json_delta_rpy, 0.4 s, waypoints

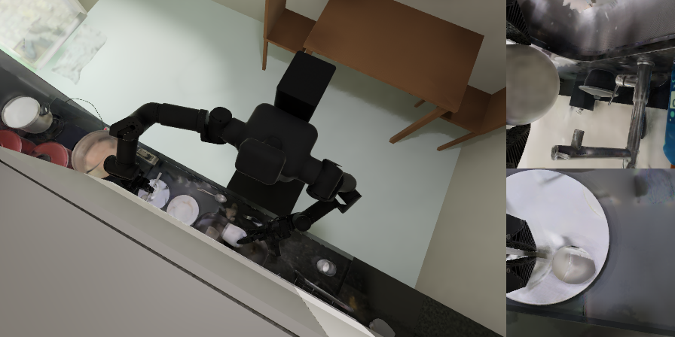R 379 -546 33, 16 3 -99, 18 -98 0, 7. L 374 22 131, 67 -72 -18, 27 0 96, 90. Camera 280 71 1357, -22 -12 -97, -47 88 0

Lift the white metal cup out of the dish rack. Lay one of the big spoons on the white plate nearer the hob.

{"right": {"position": {"x": -0.2, "y": -1.3, "z": -5.2}, "rotation": {"roll": -0.1, "pitch": 0.2, "yaw": 0.0}, "grip": 0.00}, "left": {"position": {"x": 0.0, "y": 0.2, "z": 0.2}, "grip": 0.53}}
